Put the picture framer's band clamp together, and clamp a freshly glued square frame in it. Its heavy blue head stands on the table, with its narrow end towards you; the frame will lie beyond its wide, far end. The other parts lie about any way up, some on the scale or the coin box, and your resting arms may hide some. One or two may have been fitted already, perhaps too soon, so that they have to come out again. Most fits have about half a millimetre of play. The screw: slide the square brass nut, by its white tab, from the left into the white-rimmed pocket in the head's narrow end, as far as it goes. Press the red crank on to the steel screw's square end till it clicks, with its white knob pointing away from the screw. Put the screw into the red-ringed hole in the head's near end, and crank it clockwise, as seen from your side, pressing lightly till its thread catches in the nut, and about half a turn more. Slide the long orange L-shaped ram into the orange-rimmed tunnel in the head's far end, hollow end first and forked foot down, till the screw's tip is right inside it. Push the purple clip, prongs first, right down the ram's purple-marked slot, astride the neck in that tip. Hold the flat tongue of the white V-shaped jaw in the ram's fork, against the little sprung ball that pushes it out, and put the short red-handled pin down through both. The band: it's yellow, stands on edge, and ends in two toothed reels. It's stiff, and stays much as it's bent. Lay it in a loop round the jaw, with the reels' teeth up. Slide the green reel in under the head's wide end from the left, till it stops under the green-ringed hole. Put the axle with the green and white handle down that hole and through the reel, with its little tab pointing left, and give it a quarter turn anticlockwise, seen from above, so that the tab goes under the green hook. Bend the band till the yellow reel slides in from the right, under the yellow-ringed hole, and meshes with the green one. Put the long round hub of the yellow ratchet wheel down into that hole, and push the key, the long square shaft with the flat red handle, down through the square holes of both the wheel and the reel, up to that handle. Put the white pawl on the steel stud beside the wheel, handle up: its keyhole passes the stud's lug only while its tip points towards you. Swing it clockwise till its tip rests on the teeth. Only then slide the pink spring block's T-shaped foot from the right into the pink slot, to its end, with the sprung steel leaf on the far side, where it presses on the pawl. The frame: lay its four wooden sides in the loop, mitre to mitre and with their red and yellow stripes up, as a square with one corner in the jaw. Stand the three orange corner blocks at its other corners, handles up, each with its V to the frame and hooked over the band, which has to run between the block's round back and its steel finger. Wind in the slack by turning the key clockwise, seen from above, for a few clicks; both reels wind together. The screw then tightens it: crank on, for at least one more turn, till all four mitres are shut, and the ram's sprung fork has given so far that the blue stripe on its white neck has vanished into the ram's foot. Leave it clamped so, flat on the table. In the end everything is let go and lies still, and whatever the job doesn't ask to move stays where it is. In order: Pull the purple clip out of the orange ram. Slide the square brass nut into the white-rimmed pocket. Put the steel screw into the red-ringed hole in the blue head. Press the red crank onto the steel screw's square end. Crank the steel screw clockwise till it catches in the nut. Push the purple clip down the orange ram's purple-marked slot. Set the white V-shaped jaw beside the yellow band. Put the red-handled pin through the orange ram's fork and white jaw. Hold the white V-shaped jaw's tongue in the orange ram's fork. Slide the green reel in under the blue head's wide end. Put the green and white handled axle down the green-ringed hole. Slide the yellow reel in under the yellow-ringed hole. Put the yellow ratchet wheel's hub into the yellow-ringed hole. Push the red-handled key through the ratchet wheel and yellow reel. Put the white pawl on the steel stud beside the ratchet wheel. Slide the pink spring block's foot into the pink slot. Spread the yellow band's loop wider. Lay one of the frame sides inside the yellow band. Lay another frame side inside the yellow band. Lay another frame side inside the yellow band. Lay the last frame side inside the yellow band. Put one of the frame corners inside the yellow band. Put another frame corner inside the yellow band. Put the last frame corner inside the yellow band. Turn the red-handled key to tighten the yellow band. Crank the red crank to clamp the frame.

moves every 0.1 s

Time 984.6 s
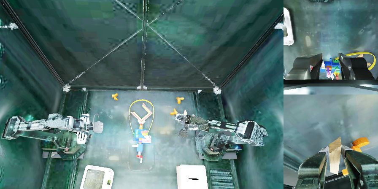C564 R579795346497595530408485537017 L438745312526596506502493600030

R478483513504504510490 L530516514504495497500
R476483513504505512490 L534518516504495496500
R472481515505507514490 L540521519505495494500
R479484513504506511490 L528517515503496497500
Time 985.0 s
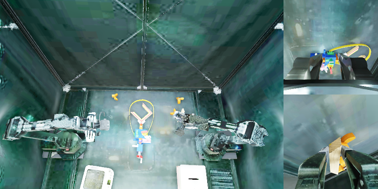C564 R572792349488594533413474542017 L449748317535593511497489599030

R479484513504505511490 L528516515504496496500
R476483513504506513490 L532518518504496494500
R473481514504507515490 L538520521505496492500
R470480515504507516490 L538521523505496491500
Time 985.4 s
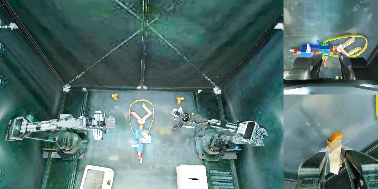C564 R566788351479591536420463547017 L459751322544588517493485599030

R470480515504507516490 L538521524505497491500
R471481514503506515490 L535521522505497492500
R471481513502506516490 L534521523505498491505
R469480513502507518490 L535521523506499490505
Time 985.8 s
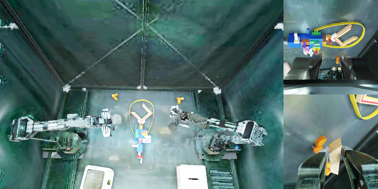C564 R558784354468586540432450553017 L471755329556580523488481597033

R472481511502506516490 L529519521505499492500
R470480511501506517490 L529520520504500491500
R466479511501506519490 L532522521504500489500
R473482510501505515490 L524519517503500493500
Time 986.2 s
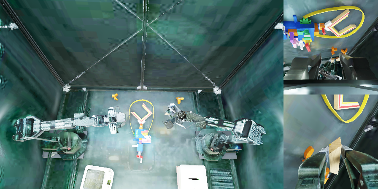C564 R550781356456580542446439559017 L482759335567570527486477596034

R471481508500504516490 L523520516503501492500
R467479508499505519490 L525521517504503490500
R462477507497505523490 L527522517504504487500
R461476506496504523490 L525523516503504487500
